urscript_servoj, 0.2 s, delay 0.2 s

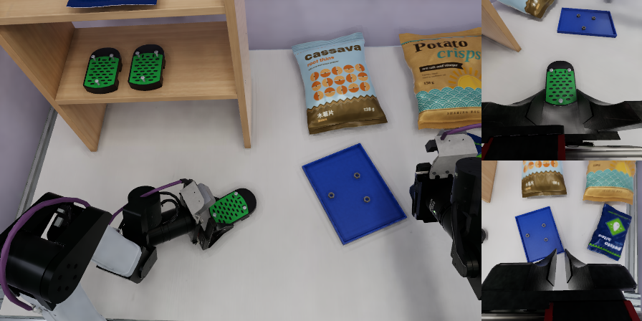R joints 6 56 34 -14 0 0, 293 -276 140, 80 8 -59, 10 -100 0, 17. L joints -18 107 17 64 39 15, 288 107 19, 48 -82 -33, -86 -51 2, 65. Camera -14 -12 852, 46 9 -88, 4 -100 -8
servoj([0.0978, 0.9789, 0.5854, -0.2520, -0.0014, -0.0035]) # right
rq_move(206) # right
servoj([-0.3154, 1.8599, 0.3005, 1.1140, 0.6847, 0.2701]) # left
rq_move(65) # left

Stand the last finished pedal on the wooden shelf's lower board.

rq_move(209) # right
servoj([-0.3293, 1.4430, 0.3218, 0.7619, 0.5712, 0.1826]) # left
rq_move(184) # left
